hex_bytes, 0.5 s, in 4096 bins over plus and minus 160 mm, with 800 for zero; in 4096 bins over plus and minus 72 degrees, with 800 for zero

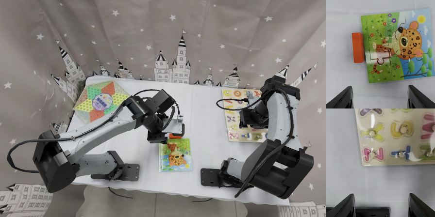R 344 692 289, 0 100 0, 100 0 -6, 54. L 8 696 252, 37 93 -3, -6 -1 -100, 55. Camera 827, 0 88 47, 100 0 0

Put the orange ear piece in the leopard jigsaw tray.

8008008008008008007088028077FD8027FD7FE704
